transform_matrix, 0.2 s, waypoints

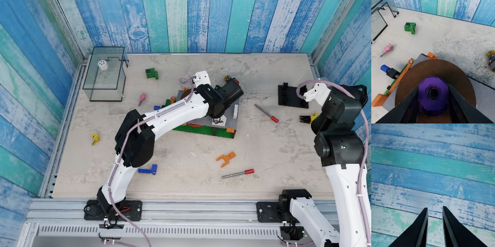R 242 -421 391, 67 -73 -13, 20 1 98, 18. L 385 8 174, 73 29 -62, 36 -93 -1, 32. Camera -177 29 949, 49 2 -87, 2 -100 -2
right matrix: 0.719 0.196 0.667 0.242 0.679 0.009 -0.734 -0.421 -0.150 0.981 -0.127 0.391; gripper: 0.018
left matrix: 0.579 0.358 0.732 0.385 0.210 -0.934 0.290 0.008 0.787 -0.014 -0.616 0.174; gripper: 0.032

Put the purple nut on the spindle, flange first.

right matrix: 0.719 0.197 0.666 0.242 0.679 0.008 -0.734 -0.421 -0.150 0.980 -0.128 0.390
left matrix: 0.566 0.360 0.742 0.387 0.220 -0.933 0.284 0.007 0.795 0.002 -0.607 0.172; gripper: 0.000
